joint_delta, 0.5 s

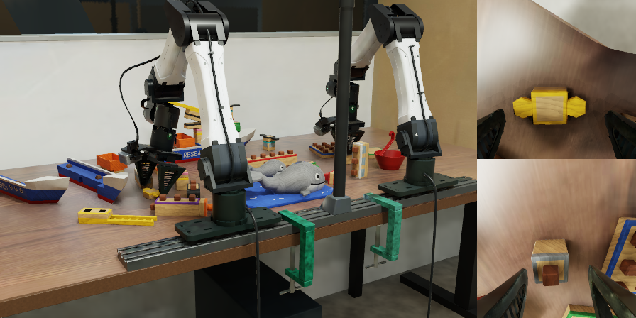R joints -13 113 75 -50 0 -92, 356 -326 46, 4 -1 -100, 98 -18 4, 53. L joints -2 112 68 -49 -14 -104, 327 288 27, -4 25 -97, 98 21 1, 90. Camera -784 651 379, 86 -46 -24, -47 -88 0

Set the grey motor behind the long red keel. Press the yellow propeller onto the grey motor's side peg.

R500524498502500500501 L509505490504500506499
